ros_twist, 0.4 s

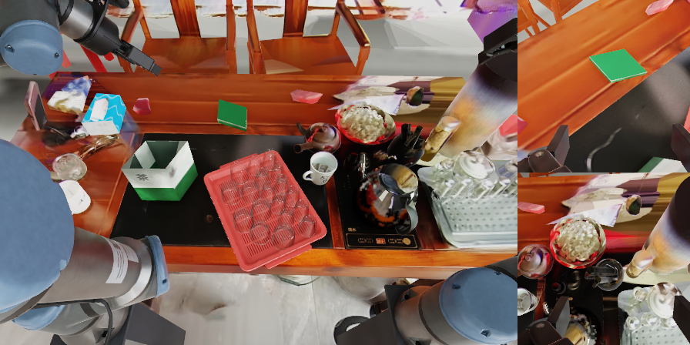R 380 -444 422, 48 1 -88, -1 -100 -1, 87. L 504 289 313, 40 -39 -83, -61 -79 8, 87. Camera -113 -4 753, 57 2 -82, 3 -100 -1

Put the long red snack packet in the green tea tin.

right_twist: {linear: {x: 0.000, y: 0.000, z: 0.000}, angular: {x: 0.00, y: 0.00, z: 0.00}}
right_gripper: {position: 0.087}
left_twist: {linear: {x: 0.149, y: -0.201, z: -0.136}, angular: {x: -0.19, y: -0.10, z: -0.72}}
left_gripper: {position: 0.087}
